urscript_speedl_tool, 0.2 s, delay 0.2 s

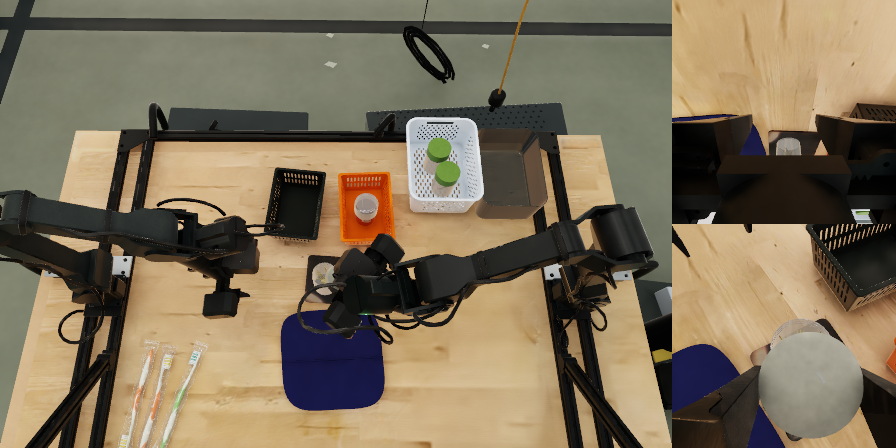R 6 909 276, -58 72 39, 55 0 83, 49. L -179 953 292, 41 91 -1, 2 1 100, 65. Camera 1023, 0 92 39, 100 1 0

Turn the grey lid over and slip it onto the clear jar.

speedl(in_tool([0.033, -0.001, 0.069, 0.02, 0.04, 0.06]), a=5) # right
rq_move(132) # right
speedl(in_tool([0.000, 0.000, 0.000, 0.00, 0.00, 0.00]), a=5) # left
rq_move(43) # left
